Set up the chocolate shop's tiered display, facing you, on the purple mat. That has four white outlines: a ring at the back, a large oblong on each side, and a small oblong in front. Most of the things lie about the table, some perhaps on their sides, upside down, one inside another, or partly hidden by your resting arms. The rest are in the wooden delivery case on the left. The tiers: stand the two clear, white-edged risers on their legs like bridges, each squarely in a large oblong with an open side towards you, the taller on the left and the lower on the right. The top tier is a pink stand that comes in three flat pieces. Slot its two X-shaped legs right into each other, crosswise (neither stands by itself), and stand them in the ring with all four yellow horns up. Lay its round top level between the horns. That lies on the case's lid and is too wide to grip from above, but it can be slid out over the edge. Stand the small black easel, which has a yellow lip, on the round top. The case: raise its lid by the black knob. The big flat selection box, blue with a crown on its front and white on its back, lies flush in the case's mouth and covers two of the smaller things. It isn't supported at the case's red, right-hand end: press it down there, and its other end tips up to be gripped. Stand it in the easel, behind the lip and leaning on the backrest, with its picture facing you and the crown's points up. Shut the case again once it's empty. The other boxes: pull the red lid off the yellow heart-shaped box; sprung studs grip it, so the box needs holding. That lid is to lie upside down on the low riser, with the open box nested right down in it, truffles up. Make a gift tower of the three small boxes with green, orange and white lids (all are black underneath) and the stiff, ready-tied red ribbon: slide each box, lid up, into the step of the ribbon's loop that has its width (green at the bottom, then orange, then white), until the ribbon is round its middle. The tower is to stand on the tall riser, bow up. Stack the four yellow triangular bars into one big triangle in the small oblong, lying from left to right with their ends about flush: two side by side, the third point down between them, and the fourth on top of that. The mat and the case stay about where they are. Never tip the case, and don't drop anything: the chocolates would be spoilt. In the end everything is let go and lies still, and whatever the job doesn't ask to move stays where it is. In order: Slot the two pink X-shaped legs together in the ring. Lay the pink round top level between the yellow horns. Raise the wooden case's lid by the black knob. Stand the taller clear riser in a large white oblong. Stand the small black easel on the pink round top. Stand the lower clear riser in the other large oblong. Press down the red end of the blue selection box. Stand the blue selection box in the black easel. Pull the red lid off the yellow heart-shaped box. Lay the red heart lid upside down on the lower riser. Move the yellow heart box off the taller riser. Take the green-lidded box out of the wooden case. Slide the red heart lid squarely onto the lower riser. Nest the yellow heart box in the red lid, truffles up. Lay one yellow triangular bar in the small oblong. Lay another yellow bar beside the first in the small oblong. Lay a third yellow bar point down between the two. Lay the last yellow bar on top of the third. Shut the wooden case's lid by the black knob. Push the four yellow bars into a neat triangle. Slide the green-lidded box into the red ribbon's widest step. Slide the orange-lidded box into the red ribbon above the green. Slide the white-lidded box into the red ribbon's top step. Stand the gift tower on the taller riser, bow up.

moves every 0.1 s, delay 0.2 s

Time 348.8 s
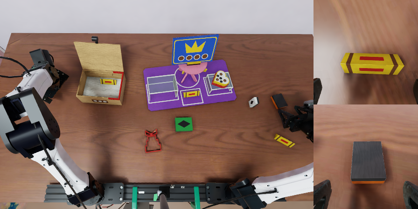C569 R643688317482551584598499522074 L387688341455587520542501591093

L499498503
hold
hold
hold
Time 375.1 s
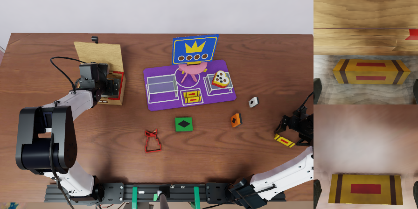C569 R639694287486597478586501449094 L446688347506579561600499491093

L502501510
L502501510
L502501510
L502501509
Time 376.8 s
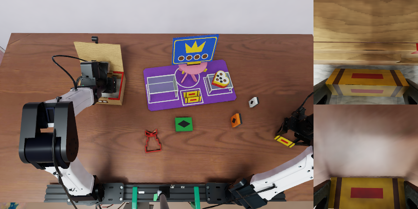C569 R638696286485596477585501448071 L446689350506579561600499492071

R500472500 L500489497
R502471502 L500489498
R510475508504500495490 L500479497
R511478509505500494490 L499471497
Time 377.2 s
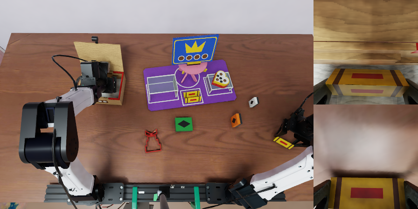C569 R636694284482595474585502448071 L447690350506579561600499492071

R510479508505500495490 L500471498
R510479509505500495490 L499467504505500500490
R510479508505500495490 L499468504504500500490
R510480508504500494490 L499470503503500500490
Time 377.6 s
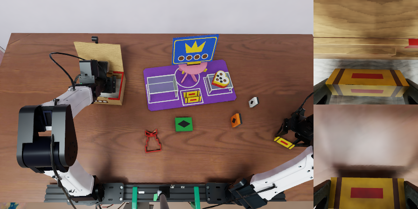C569 R636694284481595474585502448071 L447687348506581559600499492071

R509483507504500495490 L500471503504500500490
R505490504502500497490 L500472503504500500490
R501497501 L500473502504500500490
L499474502504500500490
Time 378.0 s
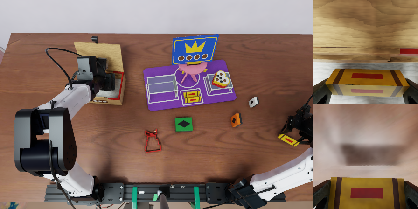C569 R638689287486596478585500448071 L447682349506581558600498492071

L500473501504500500490
L500476501504500500490
L500479501504500500490
L500482501503500500490
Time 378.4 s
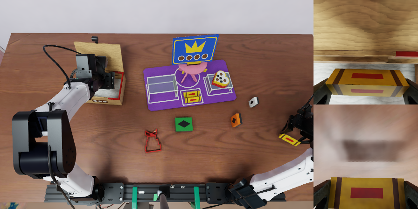C569 R639688287486597478585500448071 L447679349506581559600498492071

L500483501503500500490
L500483501503500500490
L500485502503500500490
L500490501
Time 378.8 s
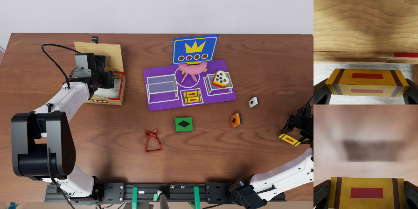C569 R639688287486597478585500448071 L447678349506580559600499492071

L500497499
hold
L500502499
L500502499
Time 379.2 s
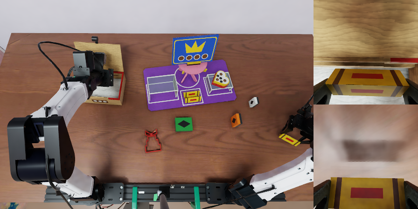C569 R639688287486597478585500448071 L447674350506579561600499492071

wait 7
R483488508505497499490
R465475517510493498490
R451464524515491497490
R446458531519490497490
R451468527518492498490
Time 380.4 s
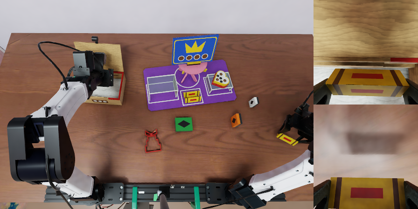C569 R633684288488597480587501451071 L447674350506579561600499492071

R454479522515493500490
R457487519512494501490
R457491519512494501490
R456493520513493500490
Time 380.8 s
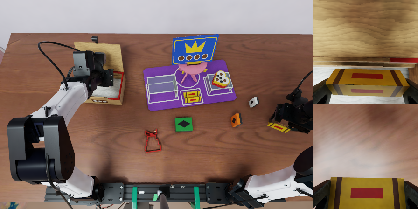C569 R618672297495600498592504462071 L447674350506579561600499492071

R455495519513493500490
R454497518513493500490
R455500518513494501490
R455501517512494501490
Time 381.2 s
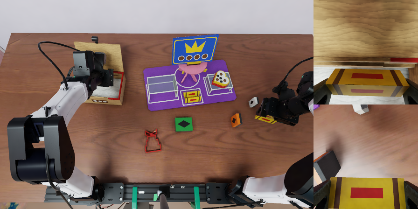C569 R605670304498599511596505471071 L447674350506579561600499492071

R467502510508497502490
R467502509508497501490
R465503512510496500490
R458502515511493500490
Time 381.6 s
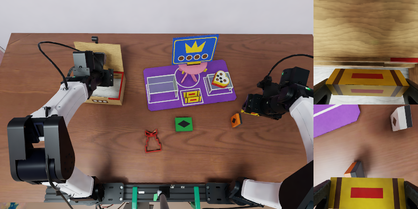C569 R593669311498597524598507479071 L447674350506579561600499492071

R470502508507496500490
R471503508507497500490
R468504511509496499490
R461504513511494498490
